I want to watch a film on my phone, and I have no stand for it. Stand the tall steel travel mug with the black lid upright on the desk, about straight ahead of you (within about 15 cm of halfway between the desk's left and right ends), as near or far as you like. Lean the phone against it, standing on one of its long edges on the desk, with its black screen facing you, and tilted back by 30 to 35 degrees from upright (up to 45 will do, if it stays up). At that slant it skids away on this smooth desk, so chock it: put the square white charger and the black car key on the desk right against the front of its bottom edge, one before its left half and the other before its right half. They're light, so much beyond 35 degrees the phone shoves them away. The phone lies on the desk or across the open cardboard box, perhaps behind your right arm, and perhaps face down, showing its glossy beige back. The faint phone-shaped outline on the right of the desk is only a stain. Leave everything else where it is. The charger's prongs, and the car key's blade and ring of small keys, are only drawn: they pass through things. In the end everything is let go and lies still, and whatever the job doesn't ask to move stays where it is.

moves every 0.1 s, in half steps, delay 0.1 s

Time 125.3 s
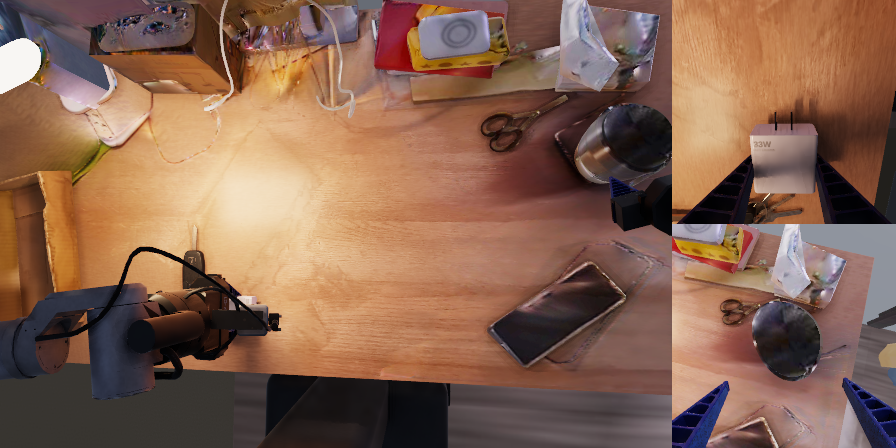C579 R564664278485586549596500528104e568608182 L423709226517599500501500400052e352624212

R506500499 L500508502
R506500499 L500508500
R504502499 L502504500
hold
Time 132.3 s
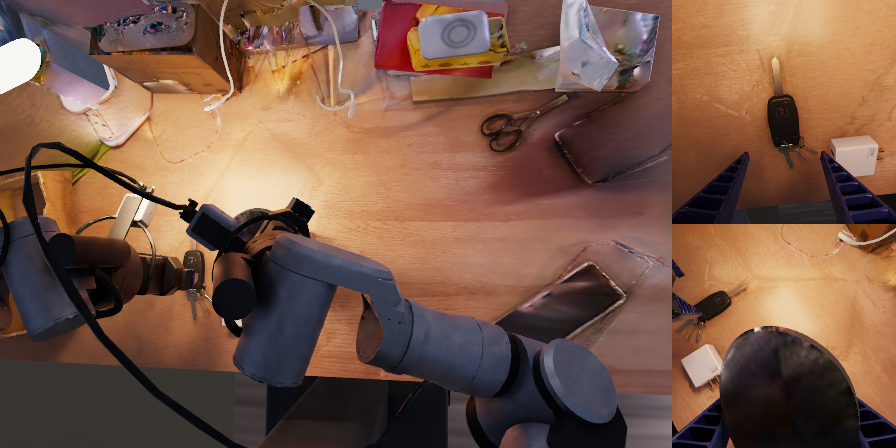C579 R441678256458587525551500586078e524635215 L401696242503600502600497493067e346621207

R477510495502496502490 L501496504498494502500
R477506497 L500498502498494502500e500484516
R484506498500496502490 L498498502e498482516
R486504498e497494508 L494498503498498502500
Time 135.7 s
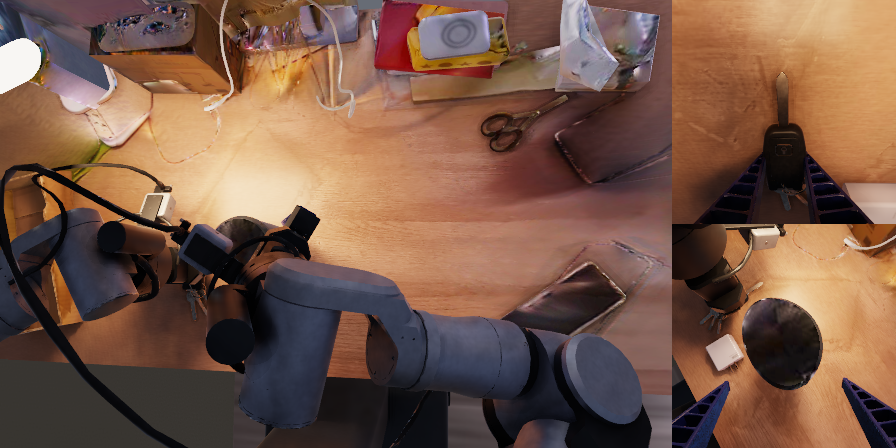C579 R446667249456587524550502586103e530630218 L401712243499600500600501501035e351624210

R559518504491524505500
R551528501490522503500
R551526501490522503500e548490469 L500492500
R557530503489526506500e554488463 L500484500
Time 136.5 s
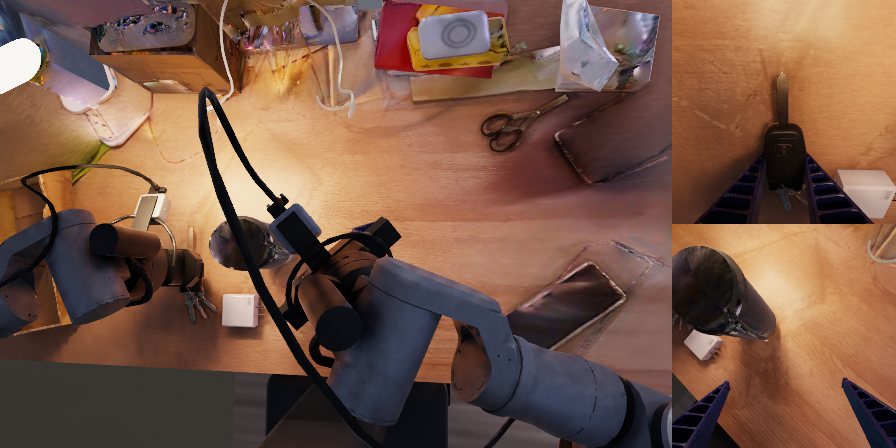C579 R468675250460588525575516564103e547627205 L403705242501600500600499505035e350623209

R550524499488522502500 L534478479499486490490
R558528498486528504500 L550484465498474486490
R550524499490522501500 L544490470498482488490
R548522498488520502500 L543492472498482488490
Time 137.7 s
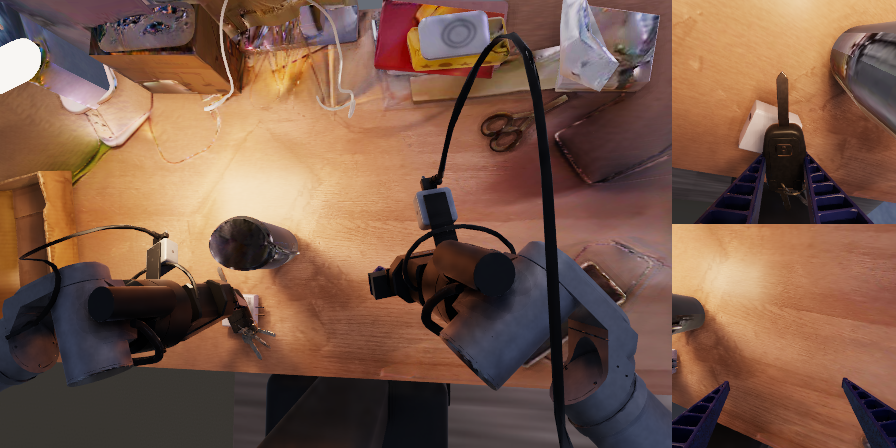C579 R498688248468593519594530514103e559623188 L428699227522598501582481553035e354633200

R571520489482534498500e508496473 L549496477491466495490
R569516487480532501500 L546498482492466497490
R571516487480532499500 L543500486492466499490
R573514486481534496500 L539502491492466501490
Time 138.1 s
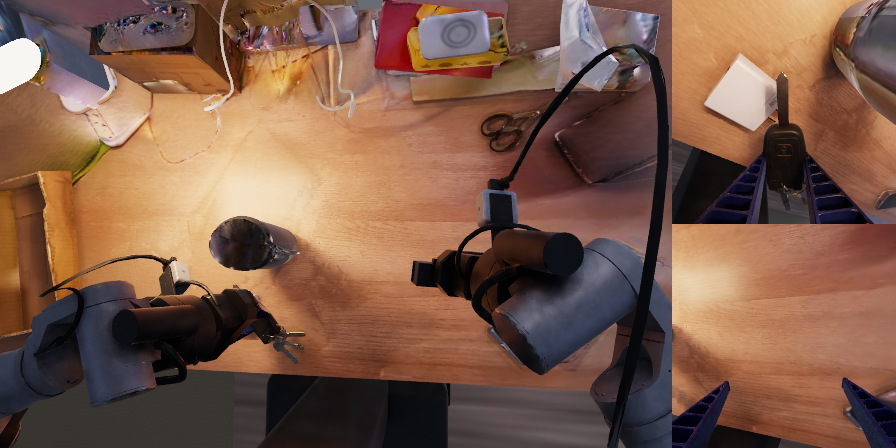C579 R510691246471595514595530490103e561622184 L437699224523597501567483572035e360639198

R568512483481532496500 L535504493490466503490e538516511
R568510481479532497500 L530504498491466507490e537510519
R566508481479534497500 L527504506495466509490
R568506481481534494500 L527506508495466509490
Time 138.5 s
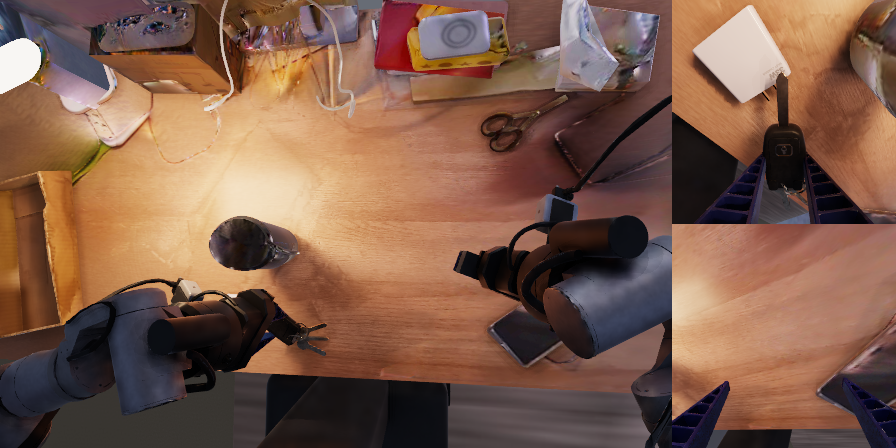C579 R524693243475597506590525464103e563619182 L443700223519598501546490588035e369643200

R566504479481532494500 L523508507493466511490
R564502477481532496500 L518508514496466513490e539498533
R564502477481532494500 L516510516496468515490e536490542
R560500478483530494500 L513510519498472514490
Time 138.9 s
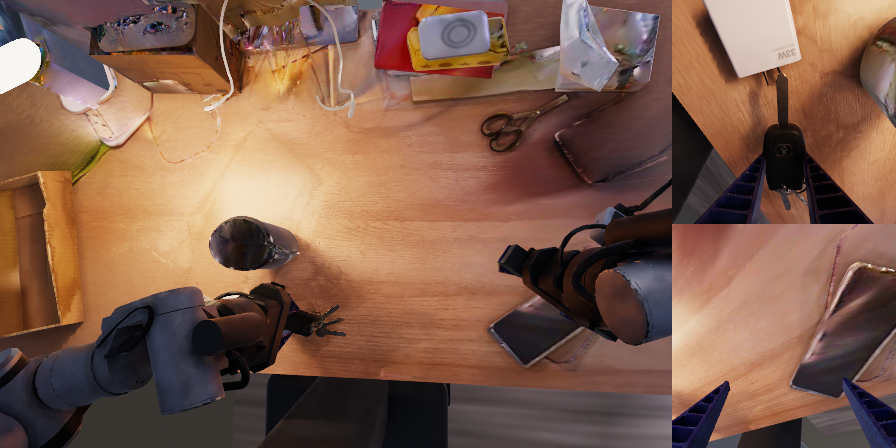C579 R539694238480598497578514439103e565616181 L448702226509600500519498598035e379644203

R550498481485526496500 L512510515500476512490
R540498485489522495500 L508510513499480510490e522488529
R533498488492516497500 L505516509499486506490e506482533
R527498488492512497500 L501520510501492504490
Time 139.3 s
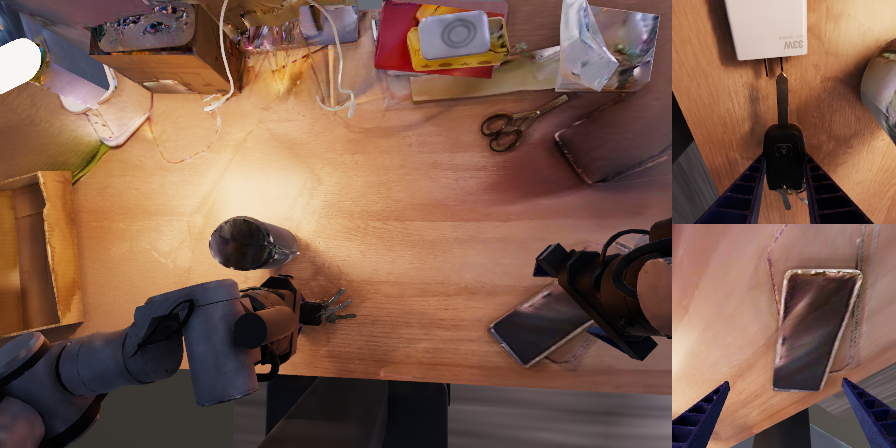C579 R546694235482598493568507427103e566614181 L450704228503600500505500600035e384643208

R523498491494512497500e509480505 L501520504499494504490
R517498494496510499500e510478503 L503514504e499486522
R515500492496506499500 L503510504500496502490e494480529
R511502492496506499500 L497510506
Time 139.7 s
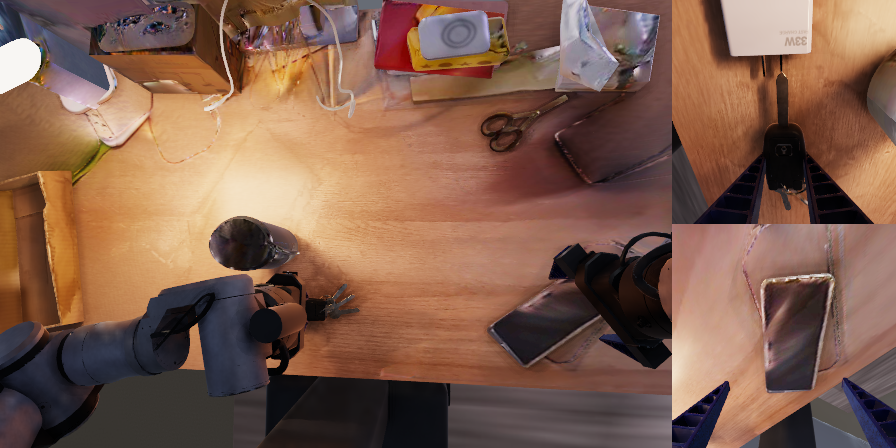C579 R550693234483598491563504422103e567612181 L451708228501600499501501600035e385641211

R509500495496506499500 L500508502
R511500492496506499500 L500508502
R511498494496506499500 L500508502e494484519
R509498495e507484505 L500506500e493482523
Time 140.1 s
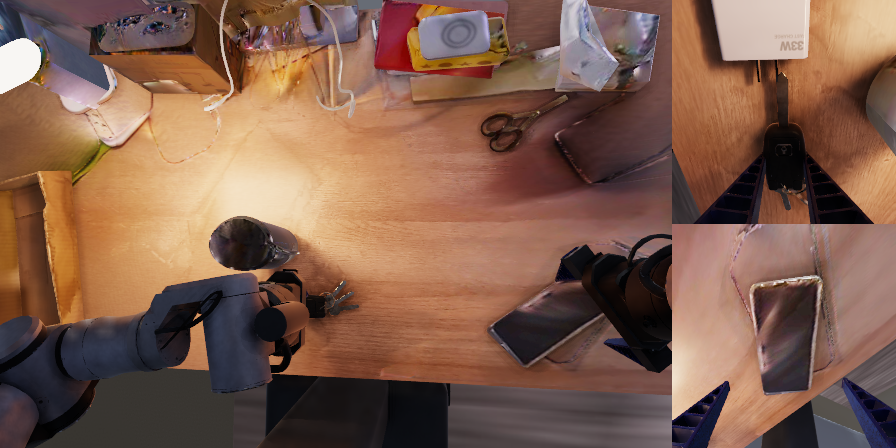C579 R552693233483598489559501420103e567611181 L451710229500600499500501600035e385640213

R506498497e506486503 L497502504
R504500499
hold
hold
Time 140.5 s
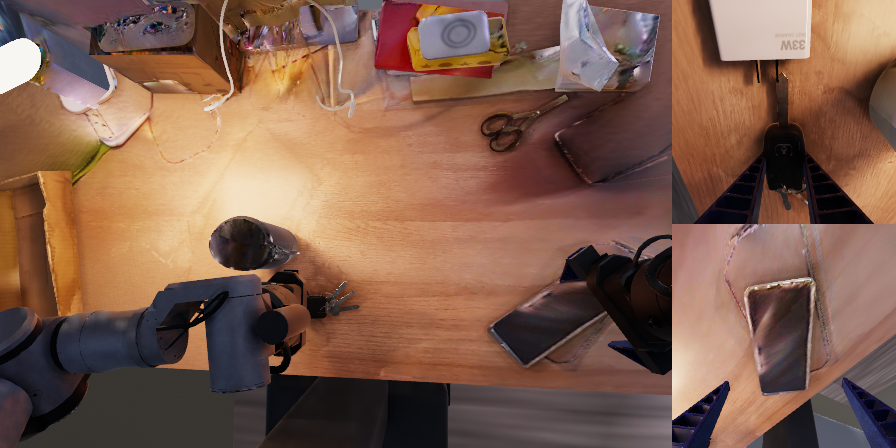C579 R553693233483598488559500419103e568610182 L450711229500600500500500600035e384638216

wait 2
R496514497 L500504500
R491526495 L500506500
R485548494500496500500 L500506500500500500516
R483564492500494500500 L500502500500500500516
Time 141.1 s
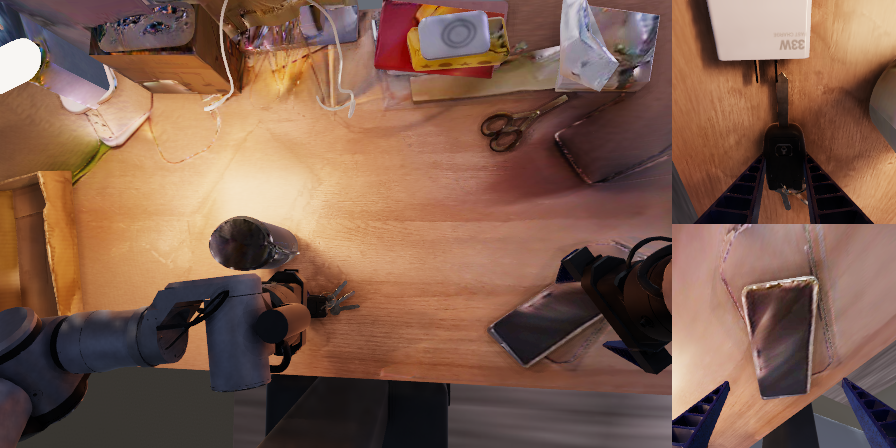C579 R552697232484598488559500419103e567611182 L450711229500600500500500600036e384638216

R483554494 L500502498500500500512e496486517
R489544495 Le496484519
R492544497
R493534495 L500490500
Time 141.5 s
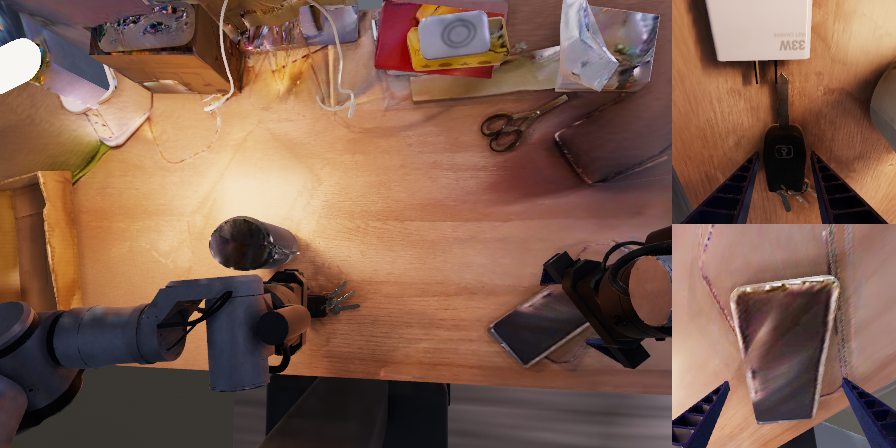C579 R549708231484598488561500420103e564617182 L450712229500600500500500600049e384636218

R496518499 L500482498
R500506502500500500460 L506460497498498498500
R498502500500498500460 L508440497497496496500e494472531
R500500502500500500474 L525448493494488487500e489476524
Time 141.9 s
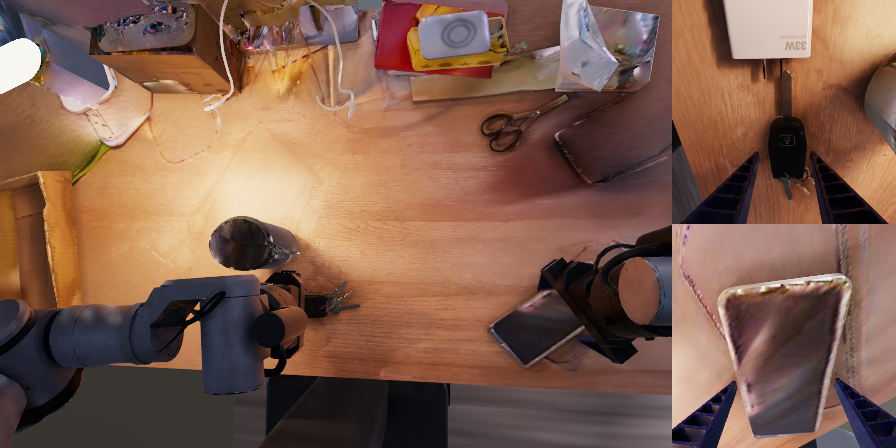C579 R549711230484598487561500420084e563619182 L451706228500600499499502600049e383636218

R500500500500500500486 L535466487491484481500
R500500500500500500486 L538478481487480478500
R500500500500500500486 L540484479485480478500
R500490500 L536482481483480480500
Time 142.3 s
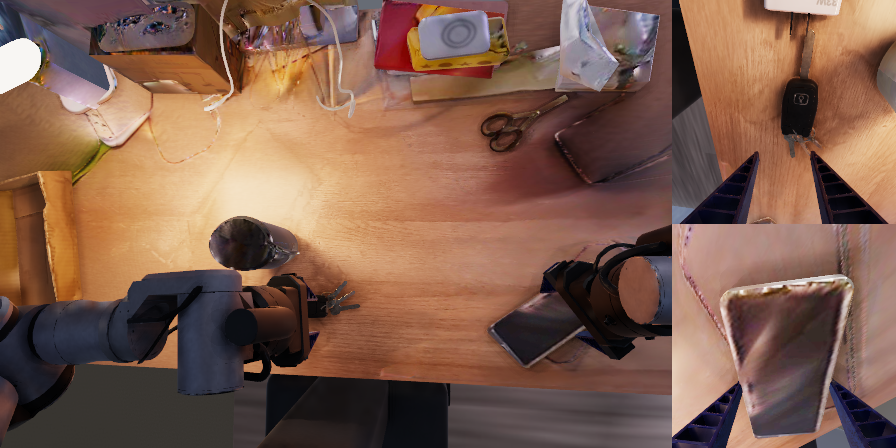C579 R549711230484598487561500420078e563618182 L459699226516598492486511598049e381635218

R500480500 L534478483483480480500
R498456502 L533474488483478480500
R496436503502500502490 L531472488481478480500
R473440506509502509490 L525470493482482482500
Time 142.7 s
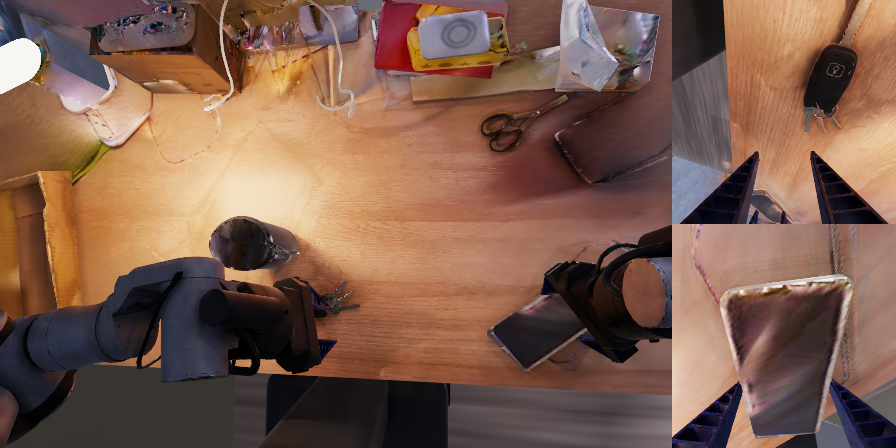C579 R548705230483598487561500420078e565617181 L465694224530594485475523594049e379637215

R450452507514504516490 L518470498484484486500
R448462505514502516490 L516474500487486490500
R450466507514504516490 L514472498487486490495
R441466508517506518490 L514468500484484488495
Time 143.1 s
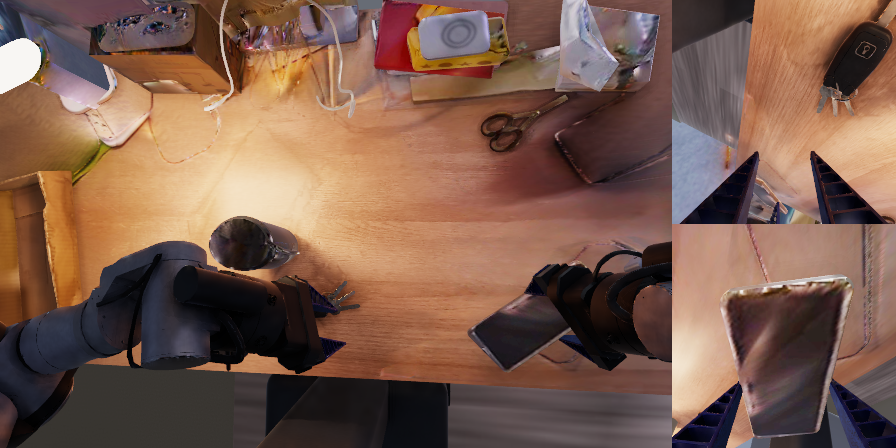C579 R539696231473596496558513420078e567613175 L468689224541589479468535588048e377638213

R443470508514504516490 L512468502487486490500
R441470508515504518490e489516463 L511464505485486492500
R437468508517506520490e484520458 L511460507483486490500
R440470506517506518490 L509462509485486492500
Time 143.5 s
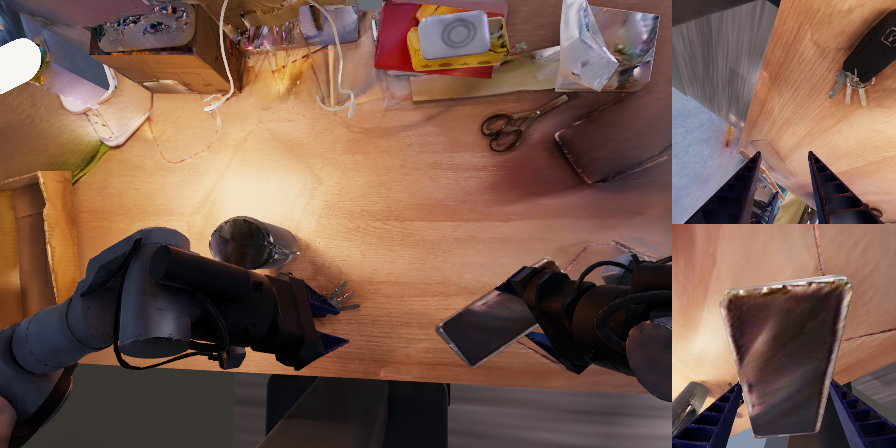C579 R526690232461592507553529420078e566615168 L470682225550583475462547580045e376638212

R443468508517504518490 L506460511485486494500
R437466508517504520490 L504454512483484492500
R443468508515504518490 L502456516485486494500
R440468506515506518490 L500454518485486494500
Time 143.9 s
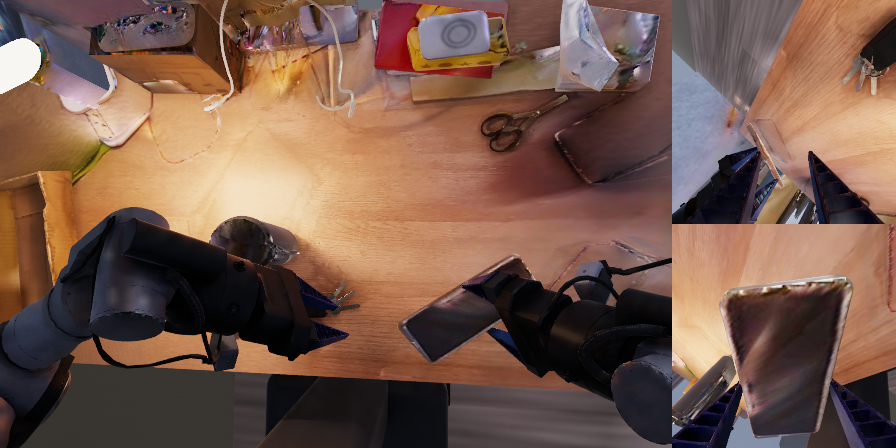C579 R512683234448583520544546423078e562619159 L471673228558577472457558569045e375638213

R439468508517506520490 L499448520483484494500e501492510
R442470506515504518490 L497450521485486496500
R468482504509502509490 L503468510492492497500
R474484503507502509490 L503474508494494499500
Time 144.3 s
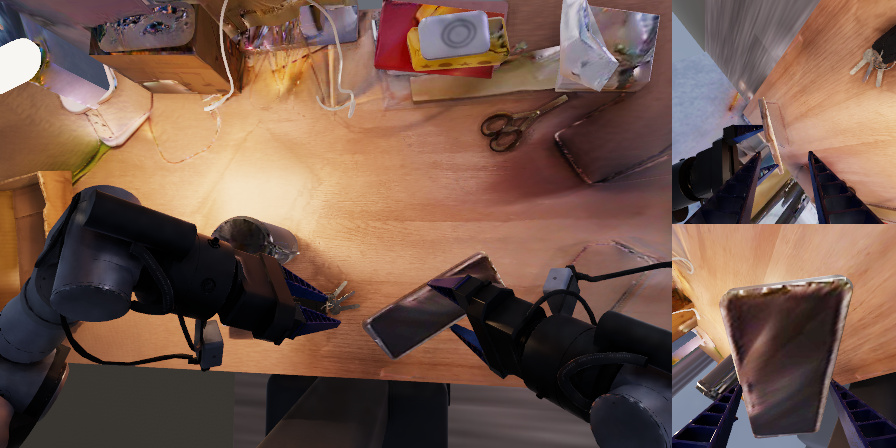C579 R502678235440575529536557426078e558622154 L469664232563572471452565559045e375637214

R473482506507504509490 L501472506492494499500
R471482506507504509490 L503472508492494499500
R476484505507502507490 L503478506494496499500
R482488502507502505490 L503480504496496499500
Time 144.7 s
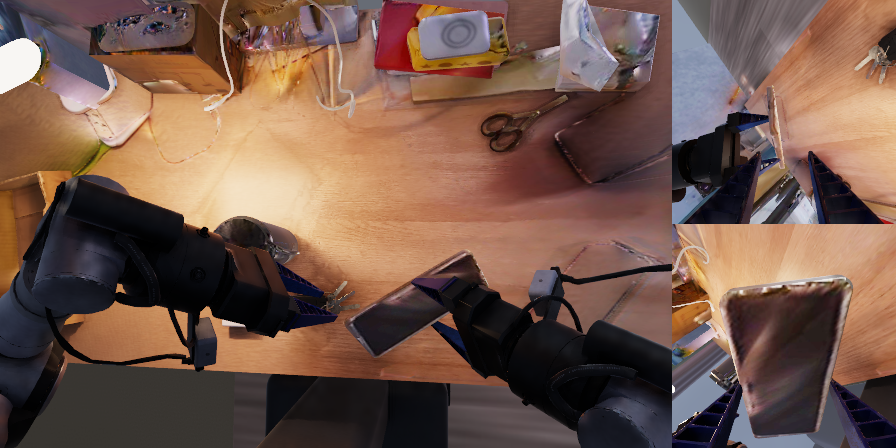C579 R497675236436570533531563429078e555624151 L469660234564570470451568554045e375636215

R484490502505500505490 L503484504494496499500
R490494501 L504488499
R492494503503502504490 L504490499498500500495e490484513
R490494503 L504488499498500500495e490484513
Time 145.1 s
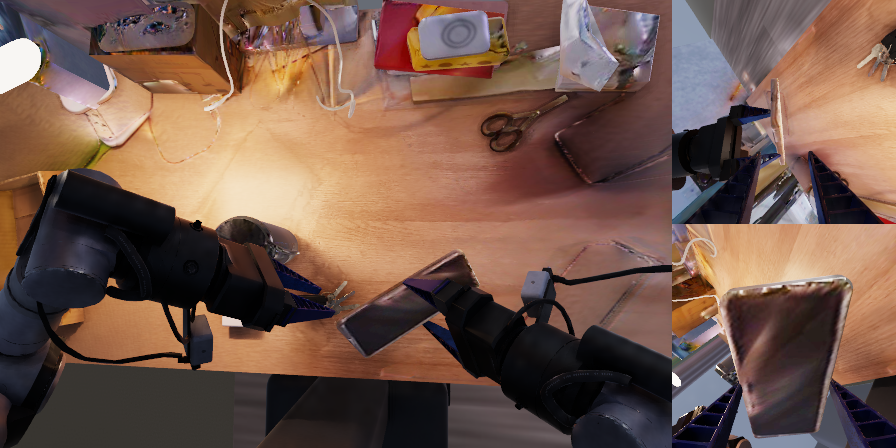C579 R495674236435567535529565430078e554624150 L469659235565570470450569552044e375635216

R490494501503500504490 L502488500496498501500
R490494501 L504488499
R490494501503502504490 L504488499496498499500
R492494503 L504490499
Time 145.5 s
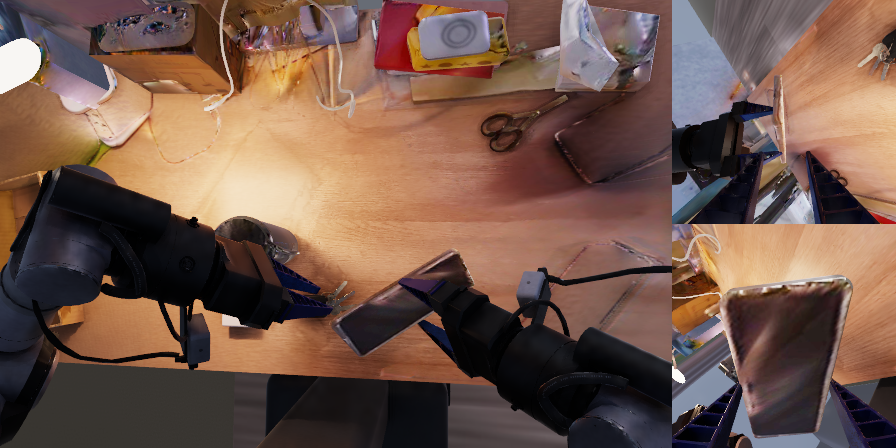C579 R493673236434566536528566431078e553625149 L469657235566569470449570550041e374634217

R496496501 L504492497
L503494496
L505496495
L505494495
L505494495
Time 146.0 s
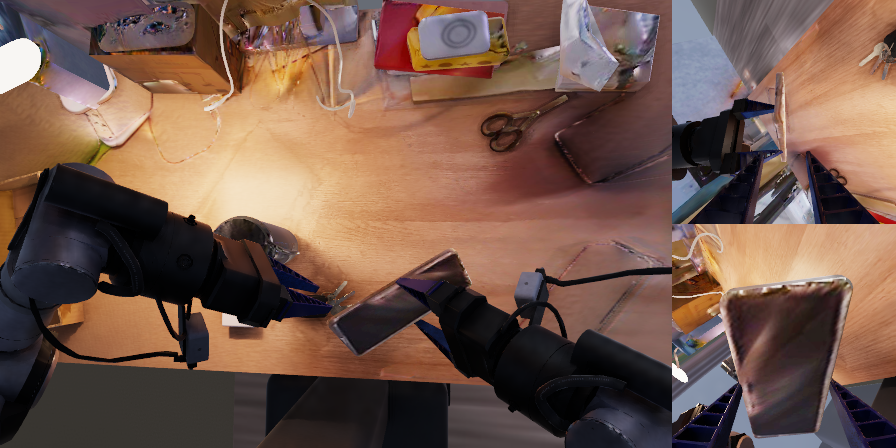C579 R493673236434565537527567431078e553625149 L468657236566569470449571549041e373634217

L504498497
hold
hold
hold
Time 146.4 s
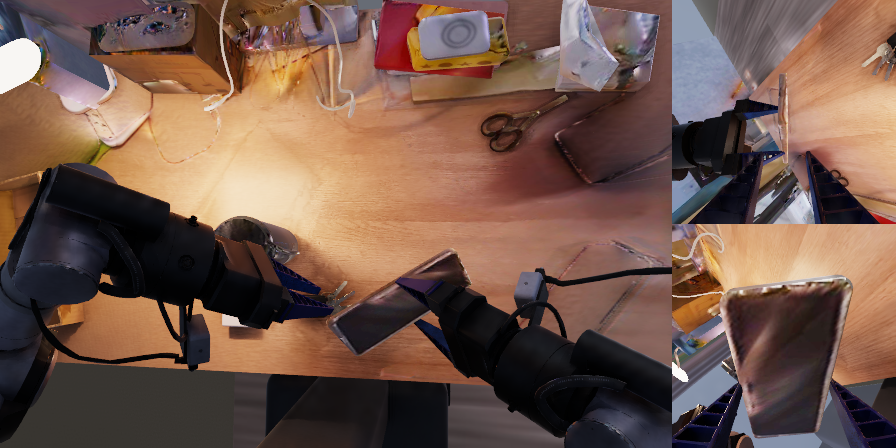C579 R492673236434565537527567431078e553625149 L469656235566569470449571549041e374634217

hold
L506506497
L513514494
L530532486500500500495
L542546478500500500495
L545550474498502500493
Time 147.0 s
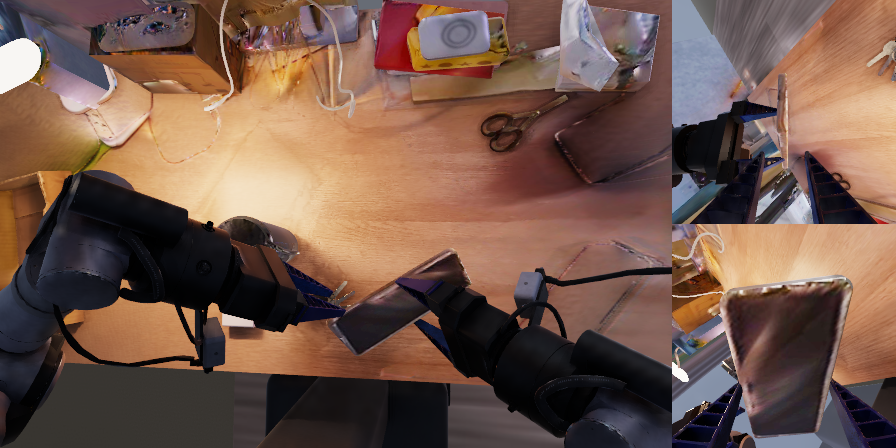C579 R492673236434565537527567431078e553625149 L475662233566569470449570550037e377636216

L545550474498500500495
L534538481
L520524485
L509512495500500500468
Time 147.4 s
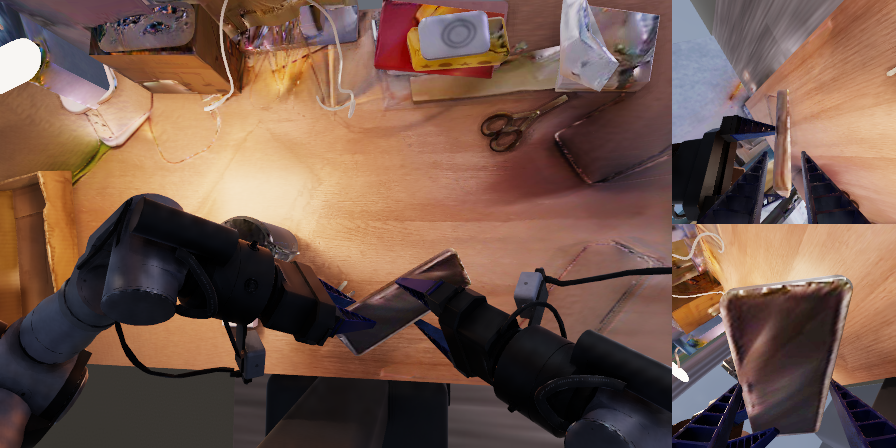C579 R492673236434565537527567431078e553625149 L481669230566569470449571549032e381639214

L504504497500502500468
L500502500500500500482
L500502500500500500491
L500502500500500500491
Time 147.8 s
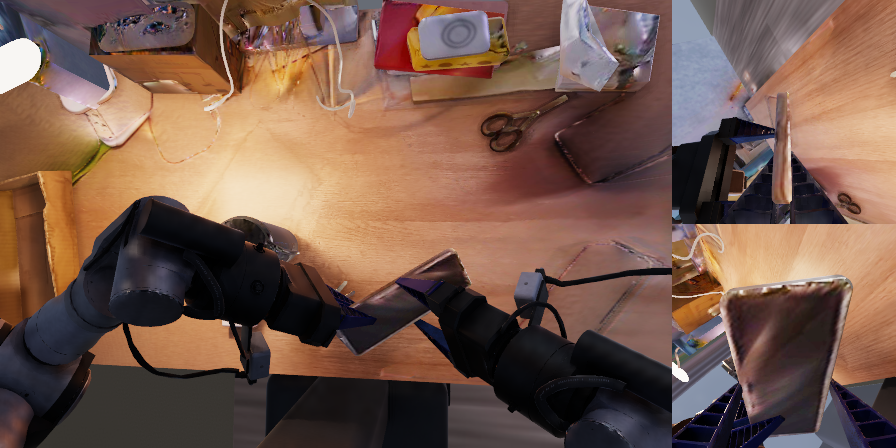C579 R492673236434565537527567431078e553625149 L482670229566568469449571549010e381639213

L500502500500500500491
R500500500500500500526
R500500500500500500526
R500502500500500500519
hold
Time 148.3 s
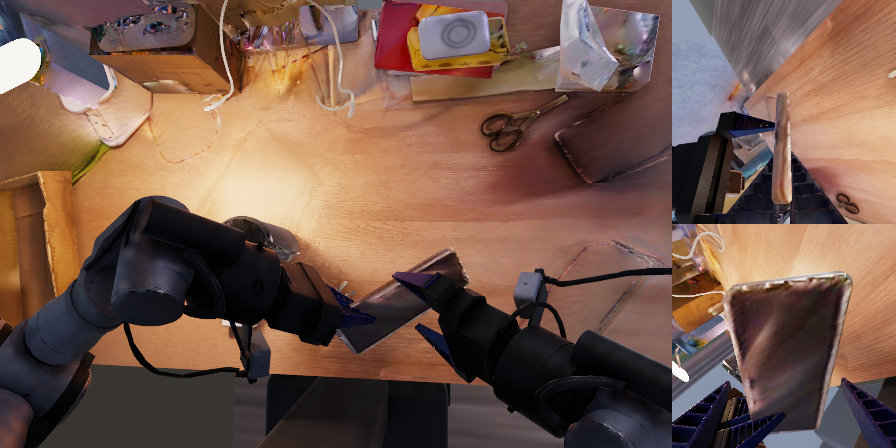C579 R492673236433565537527567431101e553625149 L482670229566569470449571549010e381639213

hold
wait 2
R509492495
R517484492
R534470481 L489500495504502499491
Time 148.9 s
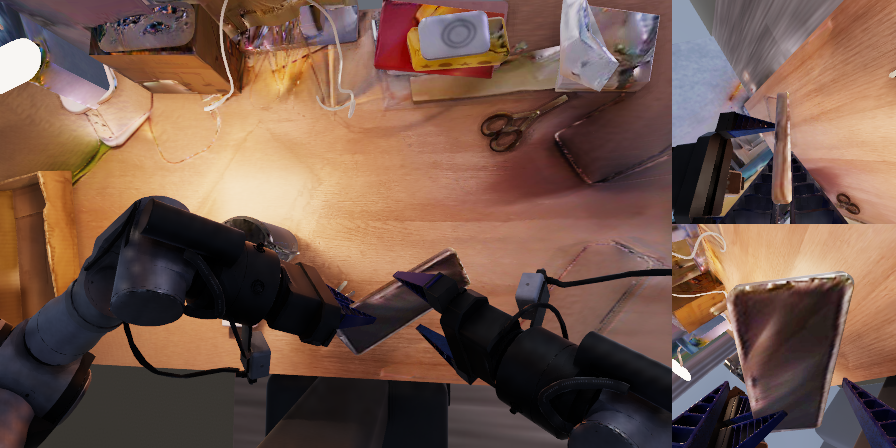C579 R493672236433564537526567431103e553625148 L482670229566569469449571549010e381639213

R545458474 L477504491508504499491
R532476484 L481504494
R517488492 L466508488510506499491
R513488490 L445510481516512496491
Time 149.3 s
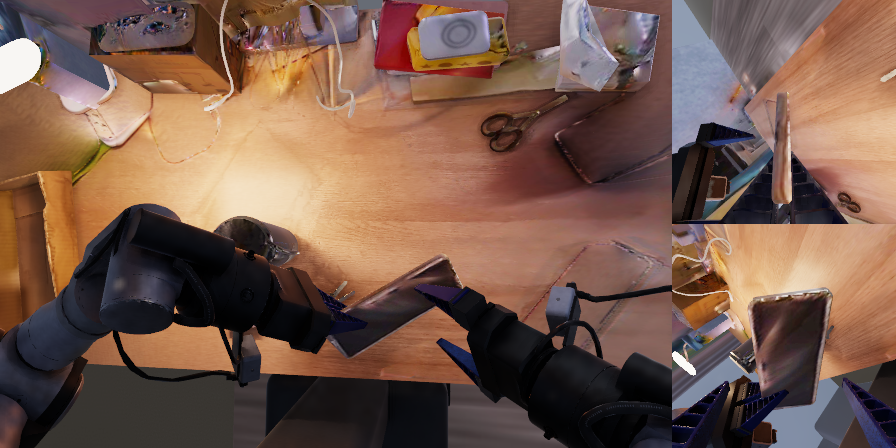C579 R499666232433564538526567431103e555620144 L478671227566569471452569554010e377640211

R513488490 L445512481514508498491
R507494495 L448510485514510498491
R502498498 L439514484518514498491
L432518487520512497491
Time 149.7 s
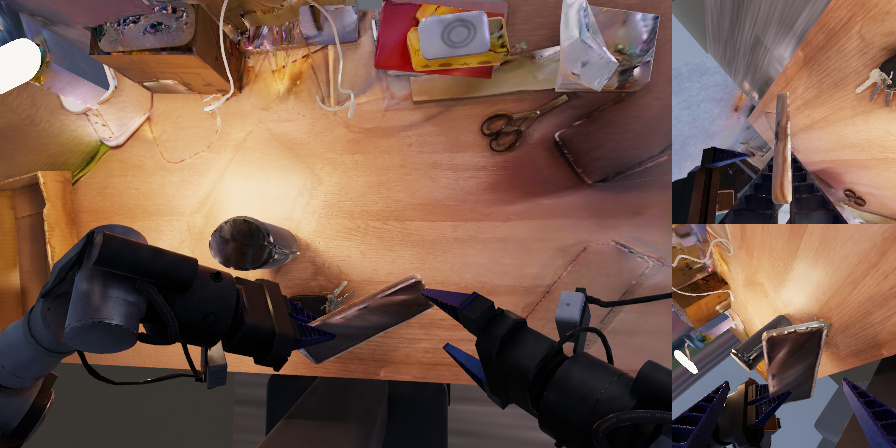C579 R501664231433564538526567431103e555619143 L465674223564572473459562567010e366639204

L432520491520514497491
L431524497518516500491
L438522502516514500491
L439524510516516500491
